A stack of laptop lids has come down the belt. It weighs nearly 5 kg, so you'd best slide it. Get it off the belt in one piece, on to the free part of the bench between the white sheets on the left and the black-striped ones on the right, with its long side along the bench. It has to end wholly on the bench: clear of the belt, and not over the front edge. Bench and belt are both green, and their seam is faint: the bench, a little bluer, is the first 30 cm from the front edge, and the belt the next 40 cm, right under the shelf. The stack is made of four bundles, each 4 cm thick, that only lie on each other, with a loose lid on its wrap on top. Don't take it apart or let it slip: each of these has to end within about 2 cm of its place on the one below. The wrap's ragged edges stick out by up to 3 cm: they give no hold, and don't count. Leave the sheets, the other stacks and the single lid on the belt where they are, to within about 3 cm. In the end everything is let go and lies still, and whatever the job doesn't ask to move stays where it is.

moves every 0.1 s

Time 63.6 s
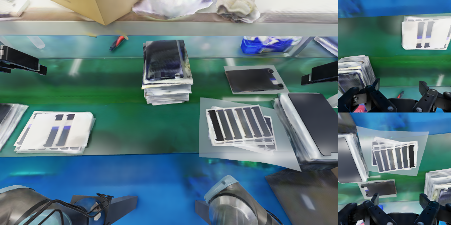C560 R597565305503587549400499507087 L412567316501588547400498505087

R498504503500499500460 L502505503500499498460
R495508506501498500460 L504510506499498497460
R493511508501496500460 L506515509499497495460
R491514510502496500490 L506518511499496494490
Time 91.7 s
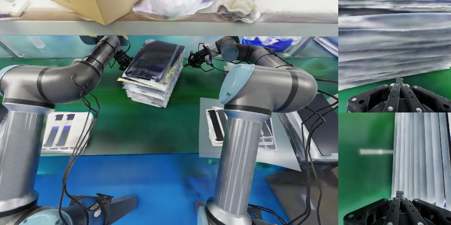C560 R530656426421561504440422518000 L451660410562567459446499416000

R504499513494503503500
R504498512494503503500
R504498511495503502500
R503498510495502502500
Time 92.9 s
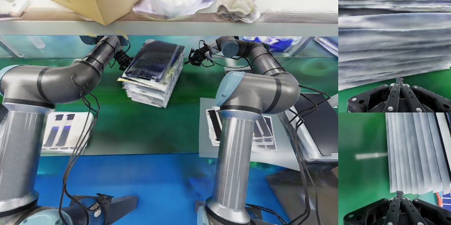C560 R531656432419558501444422528000 L451660410562567459446499416000

R503498505497501501500
R503498505
R503498505498501501500
R503498505
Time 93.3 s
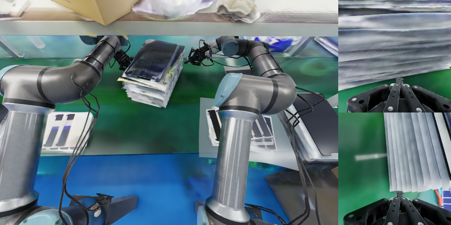C560 R531656433419558501445422530000 L451660410562567459446499416000

R503498505498502501500
R503498505498502501500
R503498505497502502500
R503498504
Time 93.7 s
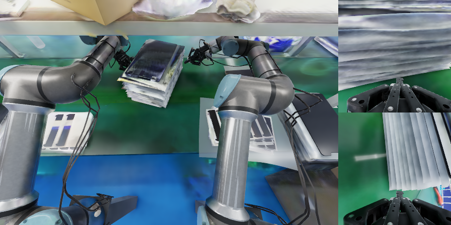C560 R531656434418558500446422532000 L451660410562567459446499416000

R502498503
R502498502
R502498502
R502498501
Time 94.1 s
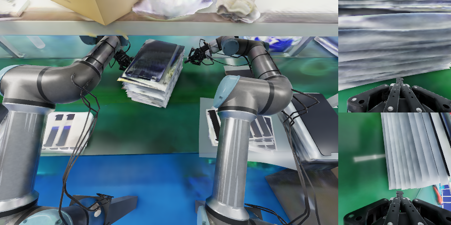C560 R531656434418557500447422533000 L451660410562567459446499416000

R502498501
hold
hold
hold
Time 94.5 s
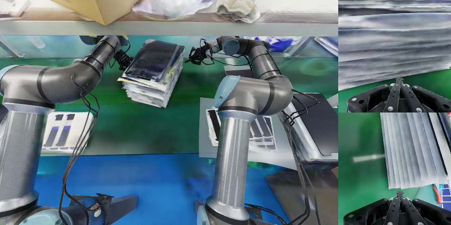C560 R532656435417556501447422534000 L451660410562567459446499416000

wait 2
R494502501498502499500 L501501500
R488505502495503499500 L503501500
R483507503492505499500 L505502500
R479508504491506499500 L507503499
R478509504490507500500 L508503499501499501500
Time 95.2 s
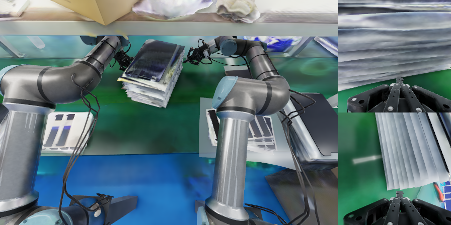C560 R529657435418557501448424540000 L452661410562567459446499416000

R477509504489508500500 L508503499
R477509504489508500500 L508502499
R476509505489508500500 L508502499
R476509505489508500500 L508503499
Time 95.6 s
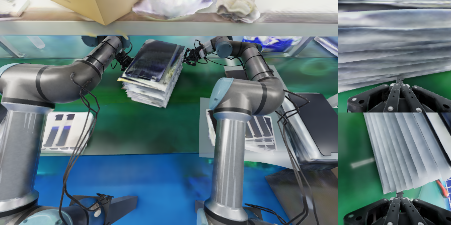C560 R524659436418557501451429550000 L454662410562568460447499415000

R476509504489508500500 L508503499
R476509504489508500500 L508502499
R476509504489508500500 L508502499
R480507499492506500500 L510502498
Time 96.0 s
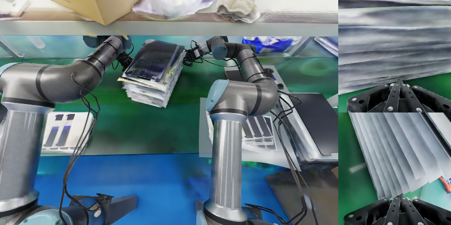C560 R518661437418558501454434559000 L455663410562568460447499415000

R484506494494504500500 L513502498
R489504492497502500500 L513501497
R492500490 L512499497
R496497492 L509498497
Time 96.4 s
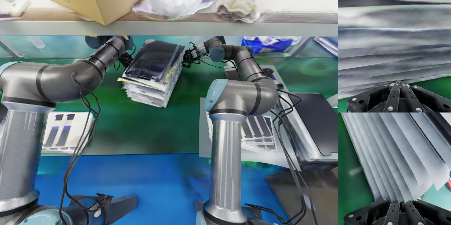C560 R516663436418558501456436563000 L458663409562568460447499415000

R498497493 L507498498
R500497493 L505498498
R502497493 L504498498
R503497492499501500500 L504497497
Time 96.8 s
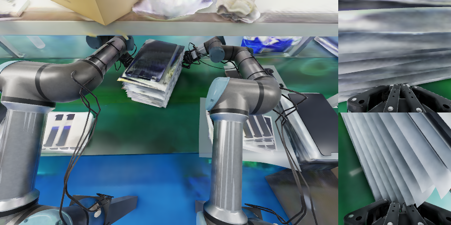C560 R515663434418558501456436563000 L459663408562568460447499415000

R505497492 L504497497
R506497491 L505497496
R507497490 L507497494
R508497487499501500500 L508497493500501500500
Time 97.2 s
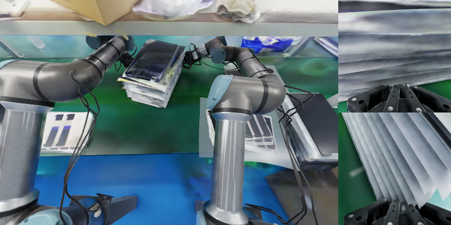C560 R517662432418558501456437564000 L460663408562568461447500415000

R509497485499501499500 L509497492
R510497482499502499500 L509498491
R510497480 L510498490500502500500
R511497479498502500500 L510498489
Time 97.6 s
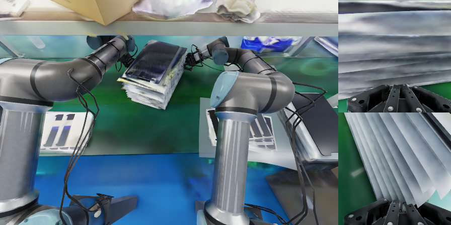C560 R519662428419558502457438565000 L461663406562568460446500416000

R510497478 L510498489
R510497478498502500500 L510498489
R509497480 L509498490
R509496480499502500500 L509498490500501500500
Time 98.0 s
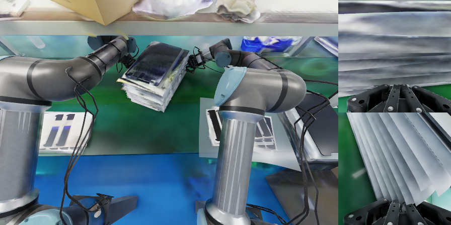C560 R522662423419558502458439567000 L463662404561568460445500416000

R508496480499502500500 L509498489
R508496479498502500500 L509498489500502499500
R508496478 L509498488
R509496478498502500500 L509498488
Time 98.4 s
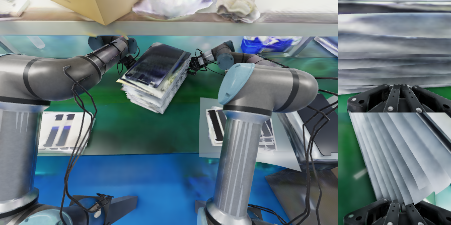C560 R525662418419558503459440568000 L464662401561568460445500417000

R508496480 L509498489
R507496480499502500500 L508498489
R507497479499502499500 L508498489500502500500
R507497478499503499500 L508498488
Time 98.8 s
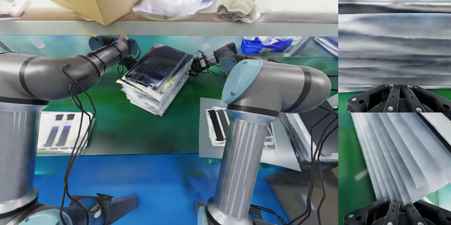C560 R527662413419559503460441570000 L466662399561568459444500417000

R507497477 L508498488
R507497477499503500500 L508498488
R506497479 L508498489
R506496479498502500500 L507499489500501500500
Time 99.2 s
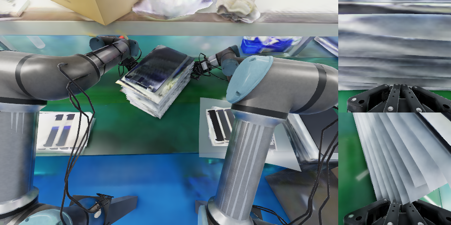C560 R529662408420559505461441571000 L467662396560568459443500418000

R505496478 L507499488
R505496477498502500500 L507498488500502499500
R505496477 L507498487
R505497476499502499500 L507498487
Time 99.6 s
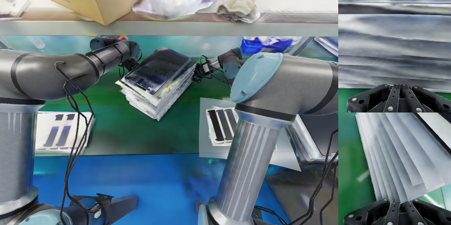C560 R531662403420559505462443573000 L469662394560568458442501418000

R504497479 L506498488
R504497478499502499500 L506498489
R504497478499502499500 L506498489500502500500
R504497477498503500500 L506498488
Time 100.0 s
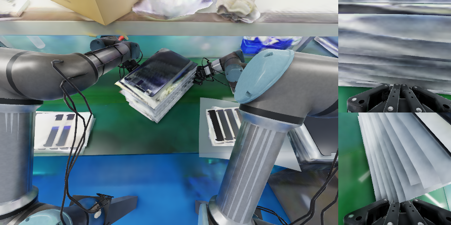C560 R532662397420560506463444574000 L470662391560568458442501419000

R504497476498503500500 L505498488
R503497476498503500500 L505498488
R503497478 L505498489
R502497478 L504498489500502500500
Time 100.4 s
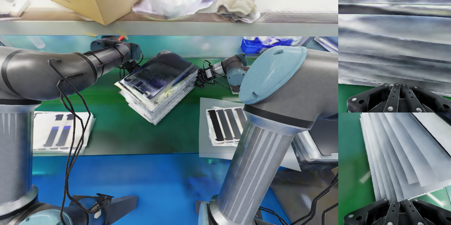C560 R533662392421560507464445575000 L470662389560568457441501419000

R502497478499502499500 L504499488
R501497477 L504499488
R501497476498502499500 L504499488
R501497476 L504499487
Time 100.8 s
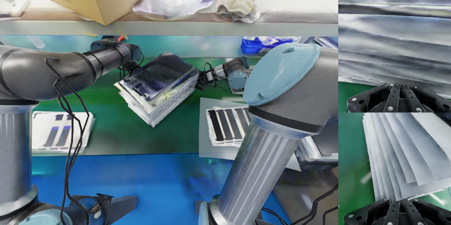C560 R534662386421561507465446577000 L471662386559568457440501420000

R501497478498502500500 L504499489500502500500
R501497478499502500500 L503498488
R501497478499503500500 L503498488
R500497477499503499500 L503498488
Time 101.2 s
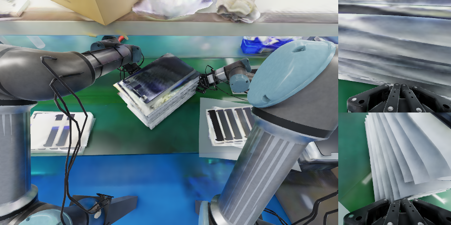C560 R535662382422562508466447578000 L472662384559568456439501421000

R500497476499503499500 L503498487500502500500
R500497475498503499500 L503499487
R500497478 L503499489
R499497478 L502499489
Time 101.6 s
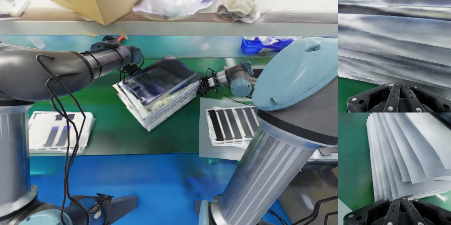C560 R535661376422562509468449579000 L472661381558568456438501421000

R499497477499502500500 L502499489
R498497476499502500500 L502499488500502500500
R498497475499502499500 L502499487
R497497475498503499500 L502499487
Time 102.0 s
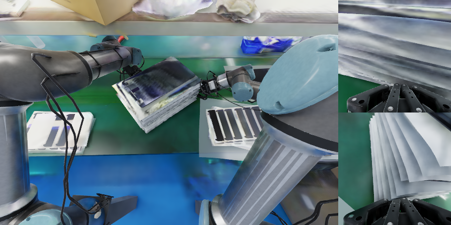C560 R536661370423563509469450581000 L473661379558568455438501422000

R498497478 L501499488
R497498478 L501499488500502500500
R497498478499502499500 L501498488
R497498477499502499500 L501498488
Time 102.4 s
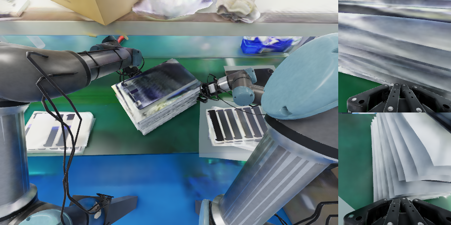C560 R535661365424564510470451582000 L473661376557568454437502423000

R496498476499503499500 L501498488
R496498475498503499500 L501498487500502500500
R496498478 L501499489
R496498478 L500499489
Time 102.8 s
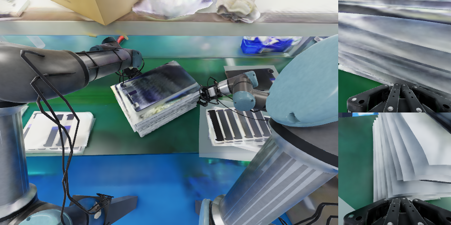C560 R535661359425565511471453583000 L473661374557568454436502423000

R496498478499502500500 L500499489
R495497477499503500500 L500499488500502500500
R495497476499503499500 L500499487
R494497475498503499500 L500499487
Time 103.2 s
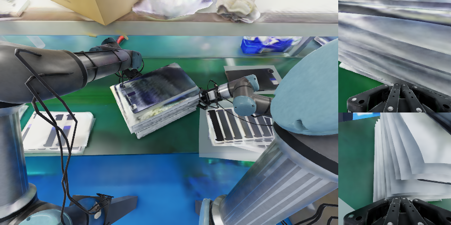C560 R534661353425565512473454584000 L473661371556568453435502424000

R495498478 L500499488
R494498478499502499500 L499499488499502500500
R494498478499502499500 L499499489
R494498477499503499500 L499498488
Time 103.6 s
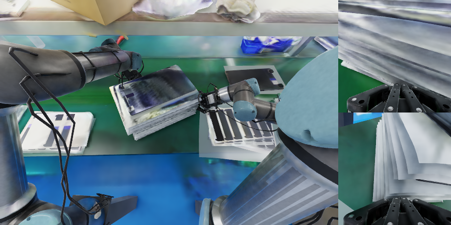C560 R533661348426566513474455585000 L472661369556568453434502425000

R493498476498503499500 L498499488500502500500
R493498476498503499500 L498499487
R493498479 L499499489
R493498479499502499500 L498499489500502500500
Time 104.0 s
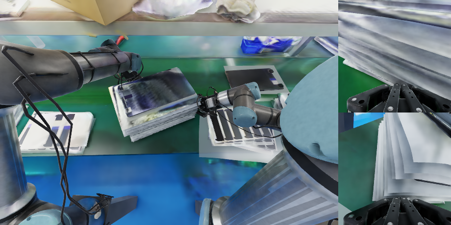C560 R532661343427567513476457587000 L472661366555568452433502426000

R492498479499502499500 L498499489
R492498478499503499500 L498499488
R491498477499503499500 L498499488499502500500
R491498476499503499500 L498499487
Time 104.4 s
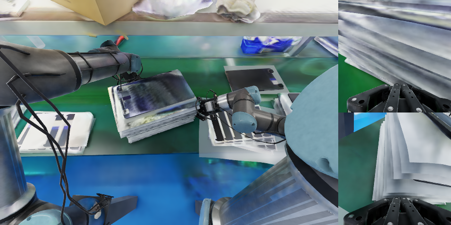C560 R531661338428568514477458588000 L472661364555568451432502426000

R491498479 L498499489
R490498479499502499500 L497499488500502500500
R490498479498502499500 L497499488
R489498478498503499500 L497499488500502501500
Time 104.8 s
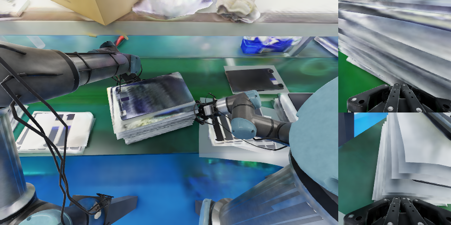C560 R529661332429569515479459589000 L471660361554568451432502427000

R489498477498503499500 L497499488
R489498477499503499500 L497499488500502501500
R490498479 L497499490
R489498479499502499500 L497499490500502500500
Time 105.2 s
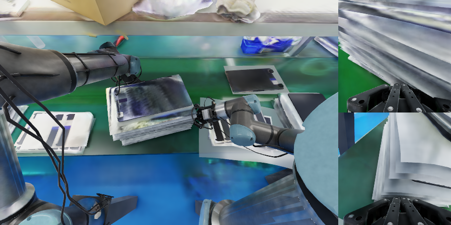C560 R527661327431570516480460590000 L470660359553568450431502428000

R489498480499502499500 L496499490
R488497479499502499500 L496499489499502500500
R487497478498503499500 L496499489
R487497478499503499500 L495499488499502500500
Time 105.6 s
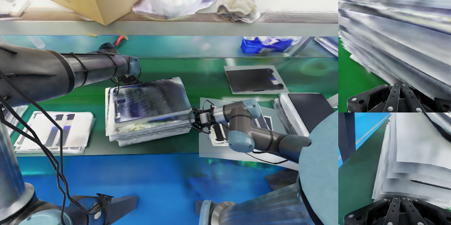C560 R525661322432571516482462591000 L470660356553568449430502429000

R488497480 L496499489
R488498481499502499500 L495499489500502500500
R487498481499502499500 L495499489
R487498481499503499500 L495499489500502501500
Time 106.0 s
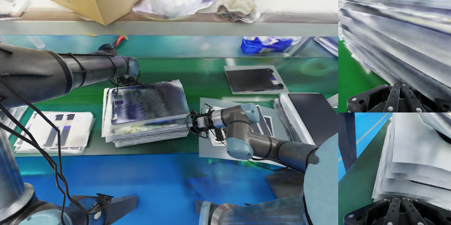C560 R523660317433572517483463591000 L469660354552568448429501430000

R487498481499503499500 L495499490
R487498481499503499500 L496499491
R488498483 L496499491500502500500
R490498485 L496499492
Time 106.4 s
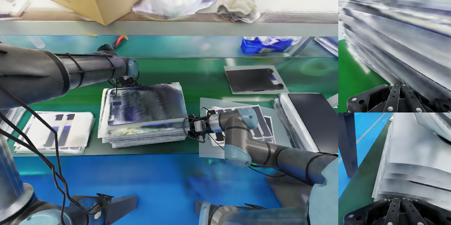C560 R520660313434573518485464592000 L468660352551568448428501431000

R490498487499501499500 L497499493
R491497488 L497499493
R491497489499501499500 L497499494
R492497490 L497499494499501501500
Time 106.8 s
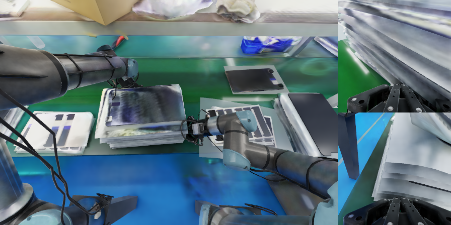C560 R519660310435574518486466593000 L467660351551568447427501431000

R492498491500502500500 L497499495
R493498493 L497499495
R493498493 L497499496
R493497494 L497499496
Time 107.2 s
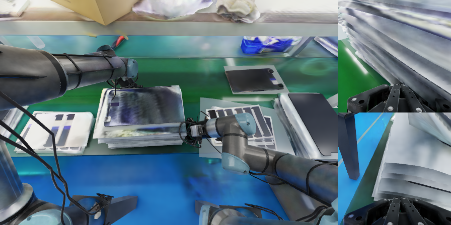C560 R517660308436575518487466593000 L467660350550568447427501432000

R494497494500501500500 L497499496
R494497495 L497499496
R495497496 L498499496
R495498496 L498499497500501500500
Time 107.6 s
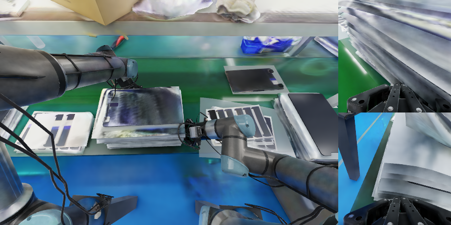C560 R516660306436575518488467593000 L466660349550568447427501432000

R495498497 L498499497
R495498497 L498499497
R495498497 L498499497
R495498496 L498499497
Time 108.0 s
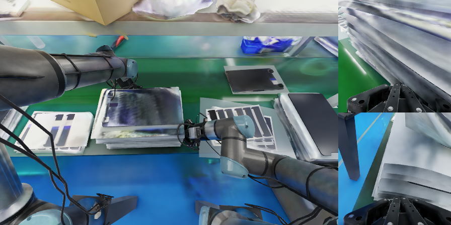C560 R516660305436575519488467594000 L466660349550568447426501433000

R496498496500500500500 L498499497
R496498496 L498499497
R496498496 L498499497
R496498497 L498499497
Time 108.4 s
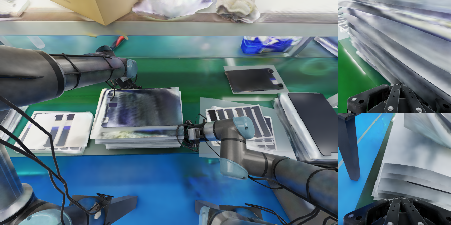C560 R515660304437575519488467594000 L466660348550568446426501433000

R496498497 L498499497
R496498497500501500500 L499499498
R497498498 L499499498
R497498499
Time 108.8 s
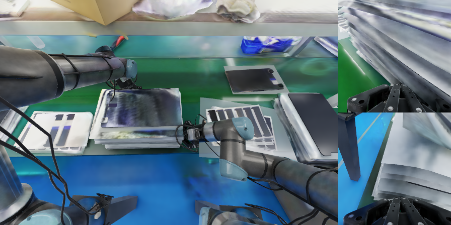C560 R515660304437575519489467594000 L465660348550568446426501433000

R498498500
R498498500
R498498500
R498498500
R498498500
R498498500
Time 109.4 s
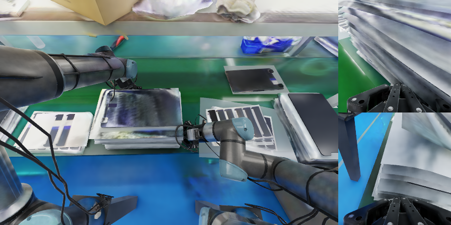C560 R515660304437575519489468594000 L465660348550568446426501433000

R503496501501499500540 L499499504500501500540
R509493501501499500540 L499498509501500500540
R514490501500499500540 L499497513501500499540
R519489502500500500540 L500497517502500499540
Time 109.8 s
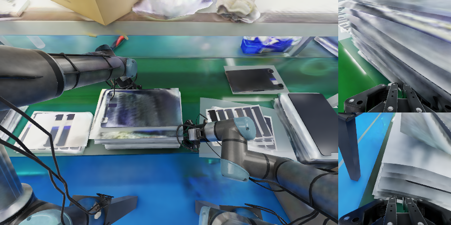C560 R516659304437575519489467594021 L465659349550568447426501433016

R519489502500500500540 L500498517501499499540
R520489502500500500540 L500498518502499499540
R519489502500500500540 L500498517501499500540
R519489502500500500540 L500498517502499500540
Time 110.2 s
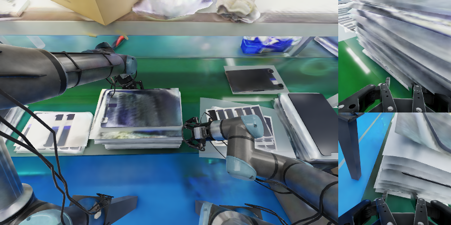C560 R521656304437575519489467594061 L465658353550569448426503432051

R518490501500500500533 L500498516501499500540
R516490501500500500519 L499498515501500500529
R515491501501500500508 L499499513501500500516
R513492501501500500506 L499499511501500500508
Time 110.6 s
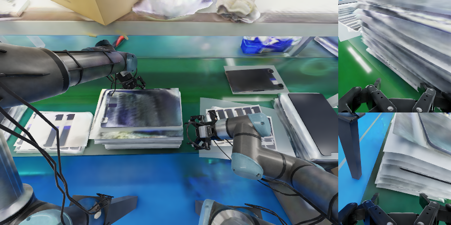C560 R525654304437575519489467594087 L465658357551569449427503432084

R512493501 L499499510
R510494501 L499500509
R510494501 L499500509501499499500
R509495501 L499500508
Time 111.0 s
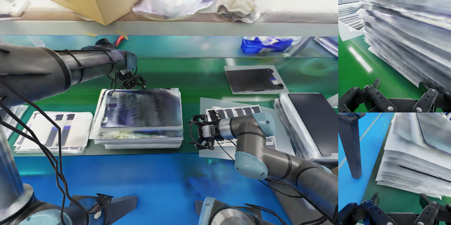C560 R527653304437575519489467594087 L465657359551570449427504432086

R508495501 L500500508
R508495501 L500500507
R507496501 L500500507
R506496501 L500500506
